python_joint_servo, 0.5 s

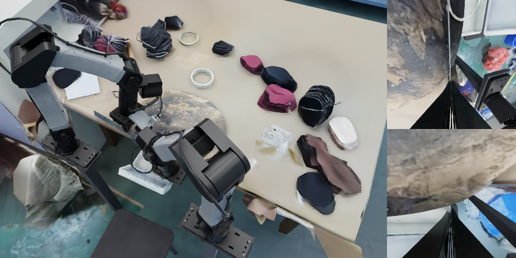R joints 71 91 36 -33 10 69, 99 -77 -10, 17 -2 -98, 4 -100 3, 3. L joints -39 94 53 -63 5 56, 148 143 44, -25 9 -96, -97 5 26, 2. Camera -193 -319 869, 46 27 -85, 49 -87 -1
right.servo_j([1.247, 1.587, 0.636, -0.584, 0.175, 1.198])
right.gripper.move(0.003)
left.servo_j([-0.676, 1.641, 0.920, -1.107, 0.089, 0.971])
left.gripper.move(0.002)

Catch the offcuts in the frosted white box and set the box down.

right.gripper.move(0.000)
left.servo_j([-0.506, 1.409, 0.825, -1.232, 0.254, 1.114])
left.gripper.move(0.000)
